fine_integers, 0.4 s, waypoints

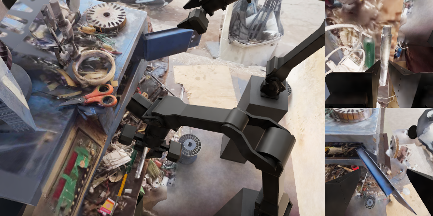R 356 -241 276, 77 -3 -64, -2 -100 1, 86. L 391 146 40, 29 25 -92, -96 1 -29, 11. Camera 266 414 792, 12 -51 -85, -97 -24 0
35639,-24058,27557,28265,-235,13198,8600,39149,14620,3955,-19761,19161,-449,1123

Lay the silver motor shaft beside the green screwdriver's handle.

35636,-24073,27569,28255,-235,13199,8600,39324,14723,2304,-19805,19231,-521,0
